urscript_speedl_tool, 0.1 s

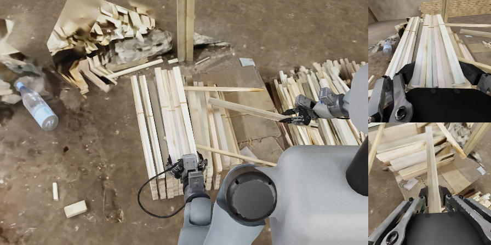R 360 1264 845, -66 71 26, 26 -10 96, 26. L -4 1238 681, -19 41 89, 98 5 18, 92. Camera 1507, 0 84 55, 100 0 0

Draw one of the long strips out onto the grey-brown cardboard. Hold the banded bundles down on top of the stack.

speedl(in_tool([-0.141, -0.045, -0.062, -0.41, -0.05, 0.53]), a=5) # right
rq_move(255) # right
speedl(in_tool([0.000, 0.000, 0.000, 0.00, 0.00, 0.00]), a=5) # left
rq_move(117) # left
